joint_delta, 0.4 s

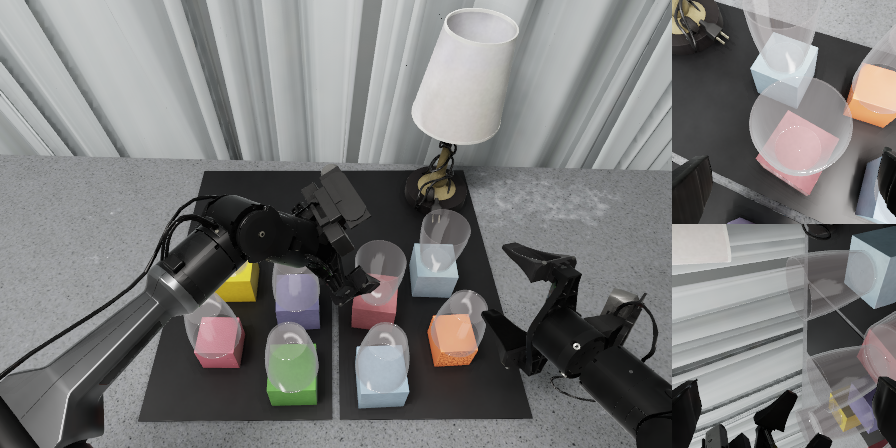R joints 9 44 -47 20 30 82, 262 -204 235, 87 39 -31, -36 5 -93, 99. L joints -38 98 -98 -22 56 31, 331 -16 197, 31 -60 -73, -90 -43 -2, 99. Camera -22 4 699, 63 1 -77, 1 -100 0

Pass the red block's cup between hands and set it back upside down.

R500500500500500500501 L502506508452481544501
